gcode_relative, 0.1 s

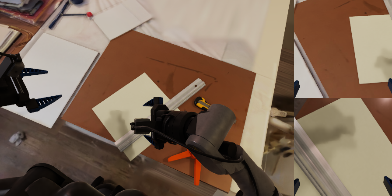R 333 111 105, -1 61 -79, 76 52 39, 101. L 240 413 214, 76 -32 -57, -38 -93 2, 101. Camera 165 18 744, 35 20 -92, 54 -84 2

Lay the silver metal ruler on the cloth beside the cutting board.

T1 G91 G1 X3.2 Y1.7 Z-6.7 A-4.3 B-4.1 C2.2 S101.0
